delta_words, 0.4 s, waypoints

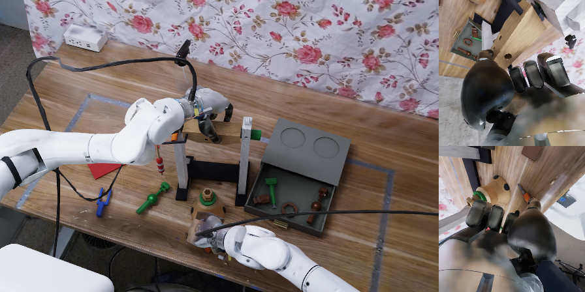R -33 1259 535, 12 98 15, 77 0 -63, 39, tips -1 -147 240, 0 -197 241, 9 -149 145, 31 -152 138, 49 -153 126. L 4 1012 733, 19 98 -4, 27 -1 96, 41, tips -35 147 228, -35 200 226, -17 159 128, 3 162 122, 21 171 111. Camera 1311, 0 83 56, 100 0 0

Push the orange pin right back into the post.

R right 1 down 32 ccw 1 close 13t503493498i502507498m500500500 L tipaway 0 close 14t500500500i500500500l500500500
